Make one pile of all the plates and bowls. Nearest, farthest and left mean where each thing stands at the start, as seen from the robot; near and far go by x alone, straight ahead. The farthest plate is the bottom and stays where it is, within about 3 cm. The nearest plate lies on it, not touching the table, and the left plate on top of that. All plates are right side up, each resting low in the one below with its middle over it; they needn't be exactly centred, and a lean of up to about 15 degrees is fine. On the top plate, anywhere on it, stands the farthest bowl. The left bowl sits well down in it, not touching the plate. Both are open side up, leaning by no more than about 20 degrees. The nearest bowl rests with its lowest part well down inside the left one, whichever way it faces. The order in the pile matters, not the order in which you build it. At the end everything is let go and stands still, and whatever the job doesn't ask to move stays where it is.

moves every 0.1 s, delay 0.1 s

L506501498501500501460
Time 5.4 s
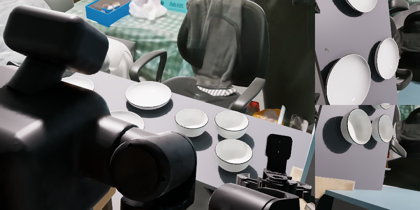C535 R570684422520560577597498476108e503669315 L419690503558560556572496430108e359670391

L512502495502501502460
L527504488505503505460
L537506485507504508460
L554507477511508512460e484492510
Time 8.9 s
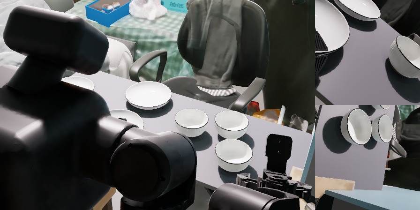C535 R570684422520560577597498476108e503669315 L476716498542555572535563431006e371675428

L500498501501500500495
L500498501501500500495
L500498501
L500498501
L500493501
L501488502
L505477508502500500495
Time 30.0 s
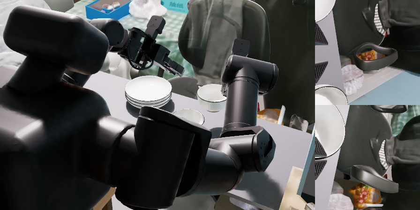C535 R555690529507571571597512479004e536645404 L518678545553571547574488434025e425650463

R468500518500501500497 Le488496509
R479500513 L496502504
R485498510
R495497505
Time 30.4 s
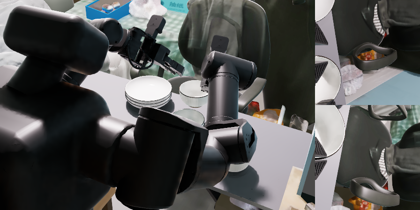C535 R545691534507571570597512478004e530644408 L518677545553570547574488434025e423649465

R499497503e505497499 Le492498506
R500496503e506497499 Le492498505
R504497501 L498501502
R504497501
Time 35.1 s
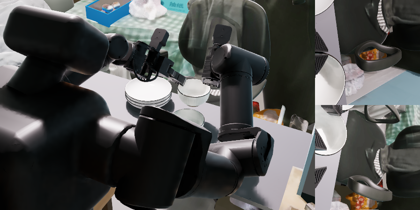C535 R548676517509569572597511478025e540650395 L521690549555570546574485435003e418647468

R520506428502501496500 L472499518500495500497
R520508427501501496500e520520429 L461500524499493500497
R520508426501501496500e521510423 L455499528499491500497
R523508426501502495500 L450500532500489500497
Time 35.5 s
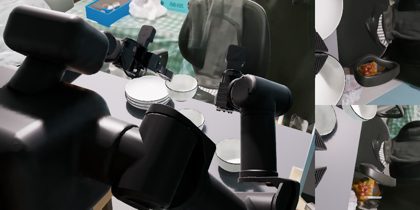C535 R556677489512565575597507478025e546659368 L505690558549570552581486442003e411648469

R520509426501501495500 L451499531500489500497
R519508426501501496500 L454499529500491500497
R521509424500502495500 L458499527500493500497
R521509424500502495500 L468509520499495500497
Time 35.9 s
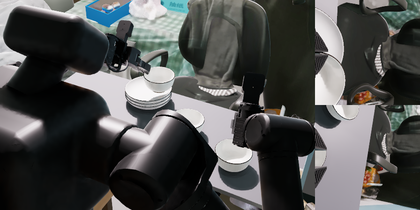C535 R564678461516561577597502478025e548657335 L485690570541570558587487453003e404649470

R519510424499501496500 L476518515499496499497
R518509431498501497500 L487523507
R517509437498502498500 L493524502
R512507455 L499518499
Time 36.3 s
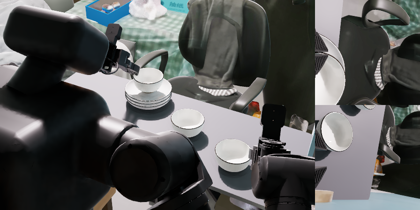C535 R571679435518560578598499478025e539649308 L479697574540570559589486456003e401650470

R508506469499502499500 L500512499
R504502485 L501505499
R502503493 L502502499
R502501498 L501502499
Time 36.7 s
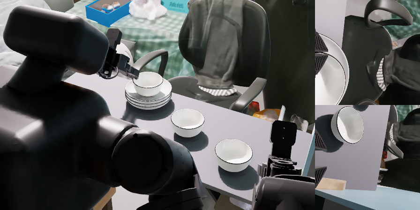C535 R573680428520560578597498477025e532646300 L478700574540570559589486456003e401650470

R502501498 L501502498
R502501498 L501502498
R502501498 L501502498
R501501499
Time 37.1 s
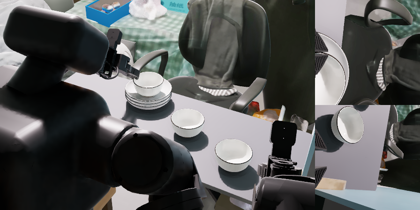C535 R573680428520560578597498477025e532646300 L479700574540570559589486456003e401650470

hold
hold
hold
L499501500500500500523
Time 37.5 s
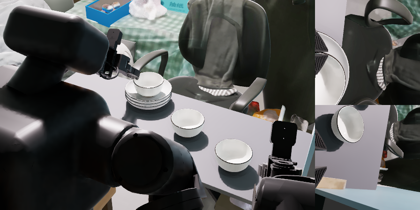C535 R573680428520560577597498477025e532646299 L479700574540570559589486456003e400650470

L499500500500500500523
L498495499500500500519
L497489497500500500508
L496476491
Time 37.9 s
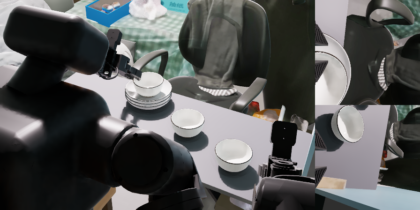C535 R573680428520560577597497477025e532646299 L478699573540571559589486456024e399651470

L496468486501501500500
L509471471501504499500
L521478457501506499500
L533491448501508500500
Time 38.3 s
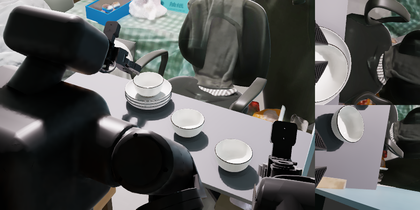C535 R573680428520560577597497477025e532646299 L481689561542571557587487453024e397654467

L538499446501508499500
L540503444500509499500e515521479
L540504443500509500500e517518480
L538504451500507499500
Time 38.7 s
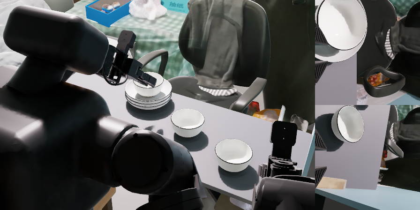C535 R573681428520560577597497477025e532646299 L497689539548570552581487443024e401661460

L536508454500507499500
L530514467500505500500
L524518479501503500500
L515517491
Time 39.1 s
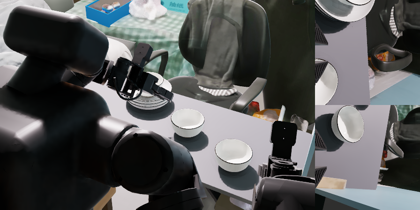C535 R573681428520560577597497477025e532646299 L510694526552570549576487437024e406665456

L509515496
L503506501e497497505
Le496496505
L499498503
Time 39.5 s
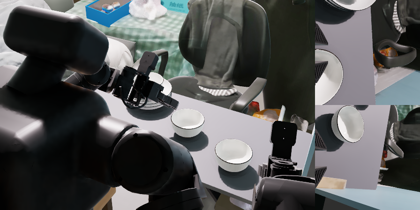C535 R573681428520560577597497477025e532646299 L512699525552570548576487436024e406665455

L500498502
L500498502
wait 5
L502507501
L505513503
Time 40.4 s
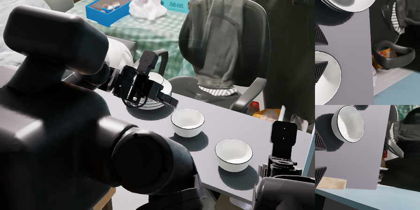C535 R573681428520560577597497477025e532646299 L513699526553570549576487437024e406665456

L507522504
L510527505
L508523502
L505515501
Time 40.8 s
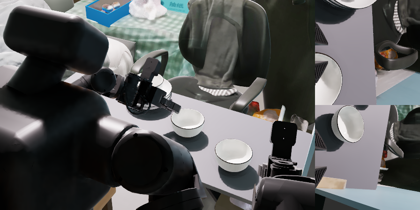C535 R573681428520560577597497477025e532646299 L515708528552570549576487437024e407665456

L503505501e499496505
L501502499e498497505
hold
hold
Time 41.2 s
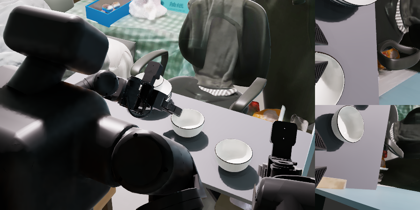C535 R573681428520560577597497477025e532646299 L516709528553570549576487437024e407664457

hold
hold
L500500500500500500475
L500500500500500500475
L500500500500500500483
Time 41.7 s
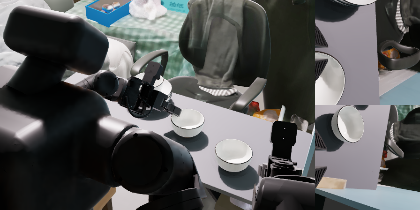C535 R573681428520560577597497477025e532646299 L516709528553570549576487437004e407664457

hold
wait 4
L500494500
L500487501
L495473508500497500497
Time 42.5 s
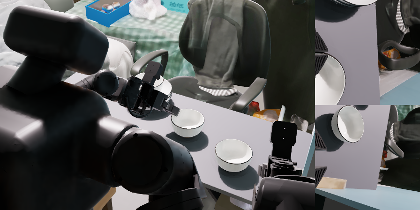C535 R573681428520560577597497477025e532646299 L516708528552571548576487436003e407663457

L491460515500494499497
L482454530501490498497e497490512
L474455540501486498497e497489513
L467462546501484498497
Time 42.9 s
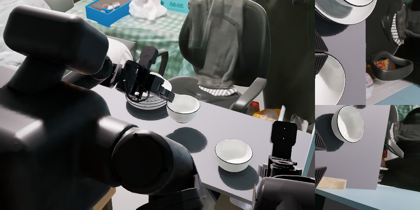C535 R573681428520560577597497477025e532646299 L507694538544571555585488448003e407660460

L469466544500486498497
L473475537500489499497
L478477531501492499497
L486485519500496499497
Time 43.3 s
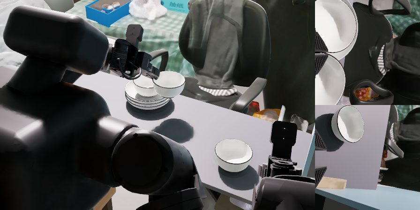C535 R573681428520560577597497477025e532646299 L495683552535570562592487463003e407657464

L490489513500497499497
L496494506
L500496503
L501497501
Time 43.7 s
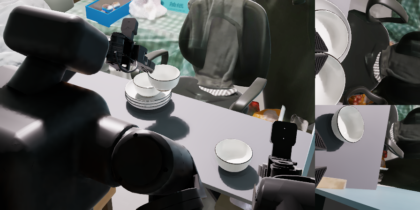C535 R573681428520560577597497477025e532646299 L492682555533570563593487465003e406655465

L501497501
L501497501
L501497501
L501497501
hold
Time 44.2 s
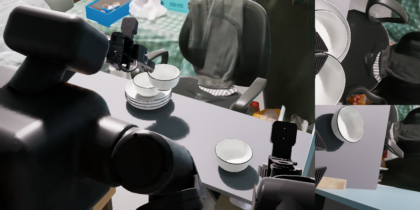C535 R573681428520560577597497477025e532646299 L492681556534570563593487465003e406655466

hold
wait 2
L497500504
L494500508
L485500518
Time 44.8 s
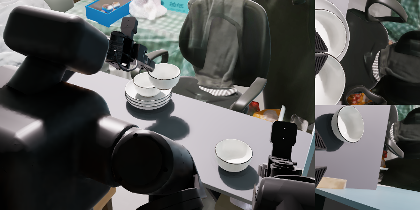C535 R573681428520560577597497477025e532646299 L492681557534570562593486465003e405654467

L479501526499501500497
L472504533
L470507536499500501497
L477519527
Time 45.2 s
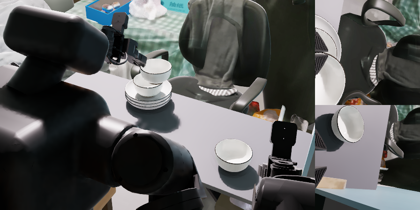C535 R573681428520560577597497477025e532646299 L482682569536571561592484463003e401650470

L485527517
L494531505
L496528501
L498519499
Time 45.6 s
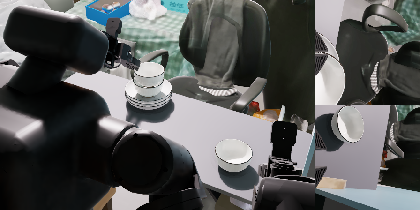C535 R573681428520560577597497477025e532646299 L479691573536571561592485464003e399648471

L499513499
L500507499
L500504499
L500503499
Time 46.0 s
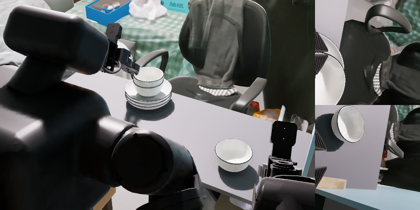C535 R573681428520560577597497477025e532646299 L478694573535571561592485464003e399649471

L500502499
hold
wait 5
L500500500500501500523
L500500500500501500523
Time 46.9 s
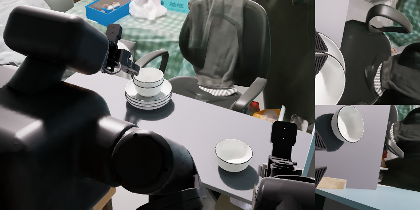C535 R573681428520560577597497477025e532646299 L479695573536571561592485463006e399649471

L497494498500500501519
L495489496500500501508
L497477488
L497470481499502500500
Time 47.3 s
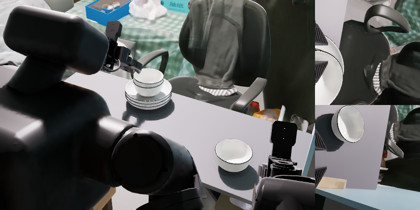C535 R573681428520560577597497477025e532646299 L478689570535571561592486464025e398650470

L514475466500506499500
L528486454501508499500
L540501443500511500500
L544506443500511500500e516520482
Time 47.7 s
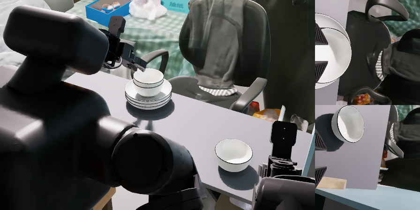C535 R573681428520560577597497477025e532646299 L488682554541571557588486454025e399654467

L545508443500512500500e517518483
L545508442500513500500
L542507444500514500500
L544508442500515500500
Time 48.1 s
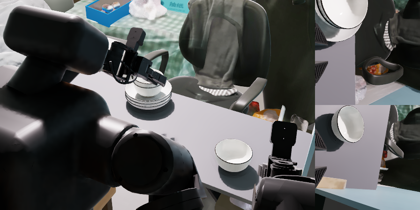C535 R573681428520560577597497477025e532646299 L507684531551570549578486439025e405660461

L544509443501514501500
L544509442500513501500
L544508442500513500500
L544507443500513500500
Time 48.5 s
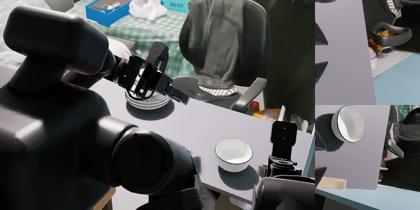C535 R573681428520560577597497477025e532646299 L526687509559570540566486426025e413662458

L543509446500511500500
L541512451501509500500
L533519464500507501500e515494499
L527523474500505501500e511492503
